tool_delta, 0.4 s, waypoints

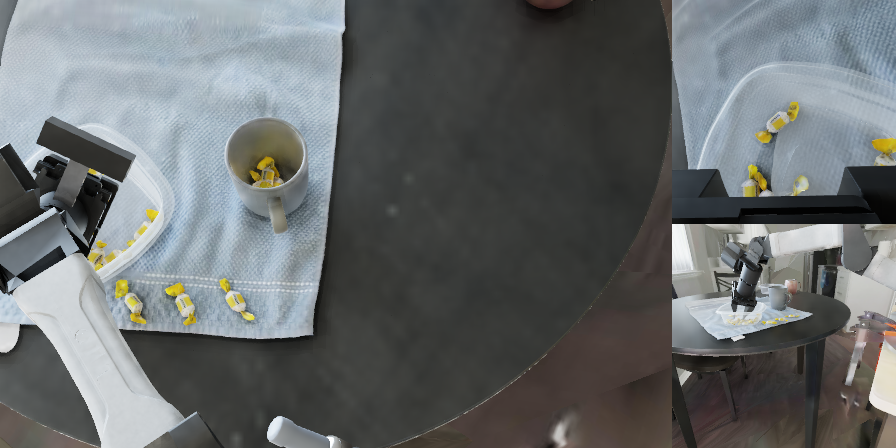R -307 974 371, -3 79 62, 89 30 -33, 29. Camera 1003, 0 93 36, 100 0 0

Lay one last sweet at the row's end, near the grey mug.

R500503506499500500499
